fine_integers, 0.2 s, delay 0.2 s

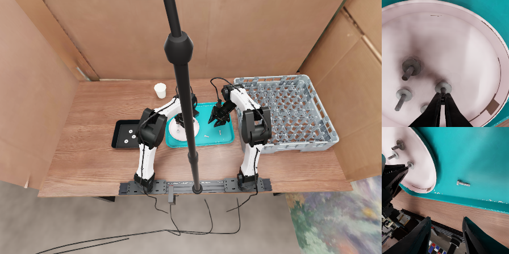R 315 -104 120, -21 52 -83, -24 -85 -47, 33. L 340 47 46, 0 -4 -100, -69 -72 3, 3. Camera -187 10 989, 49 0 -87, -2 -100 -2
31537,-10407,11975,-25810,2450,3713,3313,34041,4654,4551,28766,-11584,174,302

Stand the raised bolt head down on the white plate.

31076,-10352,11605,-26029,2120,3770,3402,34444,5479,4107,29192,-11363,70,0
